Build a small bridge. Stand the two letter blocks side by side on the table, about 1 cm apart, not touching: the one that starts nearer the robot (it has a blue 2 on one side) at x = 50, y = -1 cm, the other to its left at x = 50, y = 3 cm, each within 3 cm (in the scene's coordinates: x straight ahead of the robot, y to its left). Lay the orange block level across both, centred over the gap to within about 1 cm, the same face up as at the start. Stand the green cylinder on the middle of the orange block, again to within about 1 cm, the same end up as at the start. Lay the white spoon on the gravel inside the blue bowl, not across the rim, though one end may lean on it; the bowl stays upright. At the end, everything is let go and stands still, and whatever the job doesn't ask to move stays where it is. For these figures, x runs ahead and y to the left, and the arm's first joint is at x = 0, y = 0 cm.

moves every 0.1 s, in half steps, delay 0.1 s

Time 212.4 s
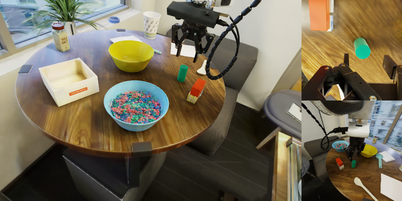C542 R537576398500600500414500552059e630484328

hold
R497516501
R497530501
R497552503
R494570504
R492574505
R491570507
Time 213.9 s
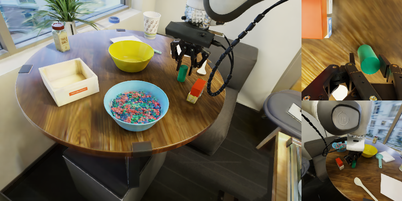C542 R537589398500600500414500552044e628485329

R493504508500502500460
R493502506500502500460
R495498502500500500462
R497498501500500500470
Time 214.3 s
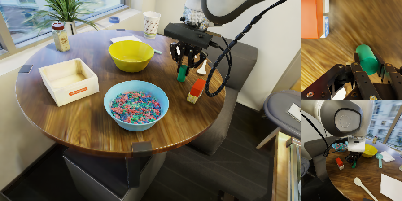C542 R537590399500600500414500552030e627485330

R498498499500500500470
R501498498500500500470
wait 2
R503478497
R503458497
R508424473
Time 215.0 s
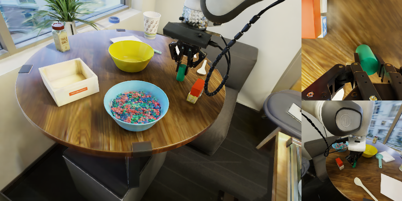C542 R536589399500600500414500552029e627485330

R516398448
R528378414
R539368393
R559404375
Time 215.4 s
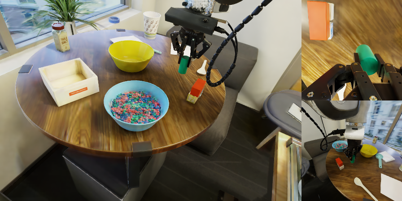C542 R535577393500600500414500551029e631483326

R575444366
R573502393
R563542424
R546556458
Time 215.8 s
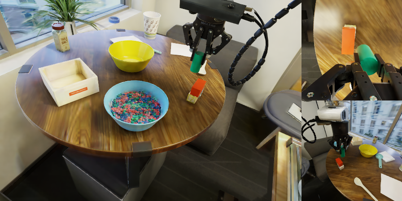C542 R541567377500600499414500551029e642480317

R529556479
R518538487
R512518492
R509506493
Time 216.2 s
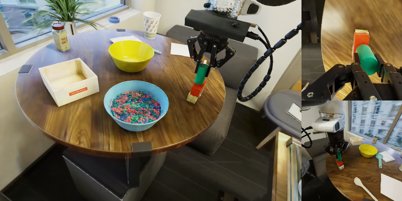C542 R545574374501600499414501551029e645479316

R508502495
R508502495
R508502495
R508500495
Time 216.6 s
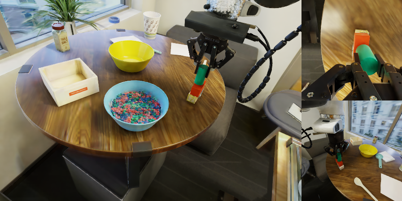C542 R545575374501600499414501551029e645479315

R508498495
R507498498
R506498502
R502500505
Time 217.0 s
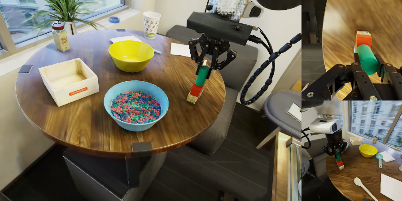C542 R546575373500600500414500552029e646479314

R502502505
R499502504
hold
hold
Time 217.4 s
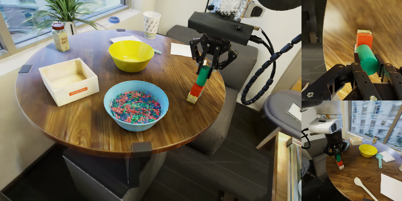C542 R546574373500600500414500552029e647479314

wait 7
R497502501498500499520
R497502501500500500520
R497500501500500500520
R497498501500500500514
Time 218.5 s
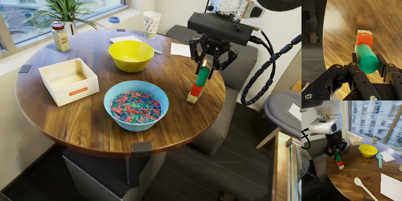C542 R546575373500600500414500552040e647479314

R499480502500500500505
R499464502
R502448501
R506436500
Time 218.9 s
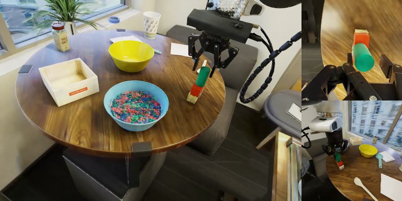C542 R545573374499600501414499552050e647479314

R520448520
R532464540497496497500
R548500576497492497500
R556528605497488497500
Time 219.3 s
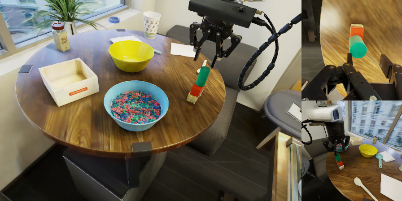C542 R545566378499600501415498552050e646479315

R561550626497484497496
R556562639496484499500
R550566643498482499494
R548566644498482499500
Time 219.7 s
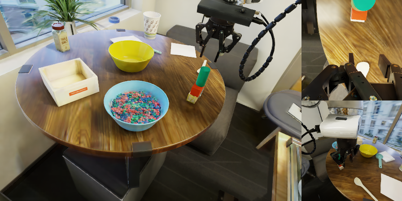C542 R555572396500600501412500548045e644480320

R543562639498482499500
R540558631498482499500
R525554597497486501500
R512552564497488501500
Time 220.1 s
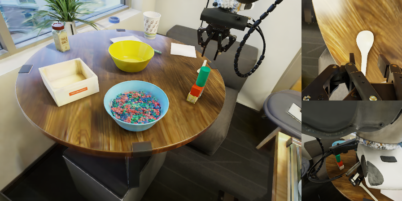C542 R564582418501600501409501542043e637482328

R497534531497492503500
R490518509497494503500
R489502500496494505500
R493494497498496506500
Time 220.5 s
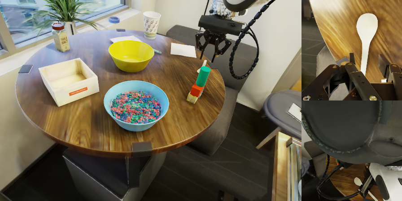C542 R565589424502600501408502540043e633484333

R494494498498496506500
R495494496498496506500
R497496497
R500496496
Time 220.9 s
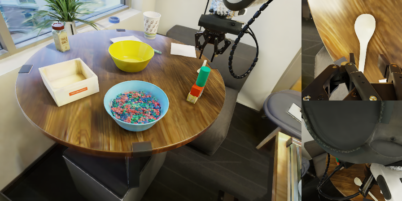C542 R564588424501600500408501539043e633484333

R501498496
R500498496
R500498496
R500498494
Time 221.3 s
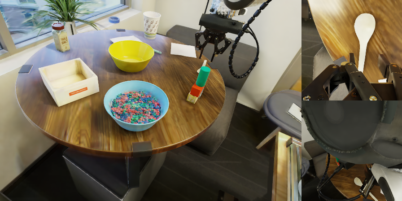C542 R564588424500600500408500538043e633484333

R500498496
R501498496
R503500497
R503500497
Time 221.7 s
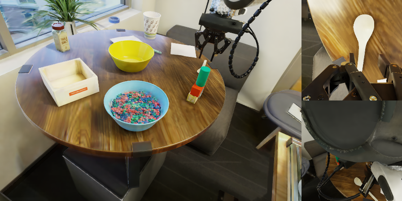C542 R564588424500600500408500538043e633484333

R503502497
R503502497
R501502496
hold
hold
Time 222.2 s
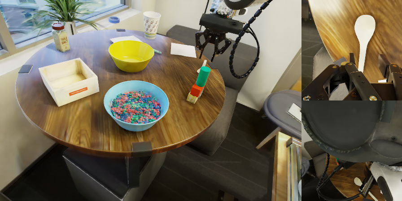C542 R564588424500600500408500538043e633484333

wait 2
R499520502
R499542502501498498500
R497558501
R497566503
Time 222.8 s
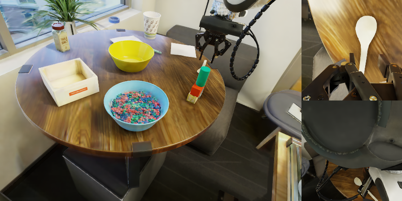C542 R565590423500600500408500538043e633484333

R495552507499498497495
R495534509498498499495
R494518510500498500490
R494510510500498500494
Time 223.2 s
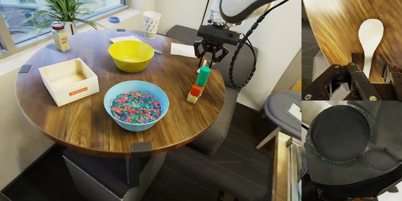C542 R565596422500600500408500538037e631485334

R495508509500498500489
R495510509500498500494
R495510509498498499490
R497508507498498499495
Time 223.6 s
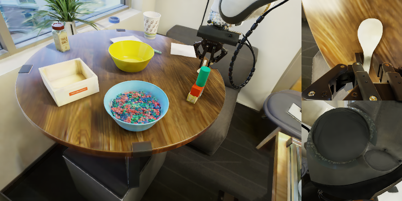C542 R564597423500600500407500538025e631485334

R497504507500500500474
R497500507500500500479
R498500506500500500481
R499500504500500500487
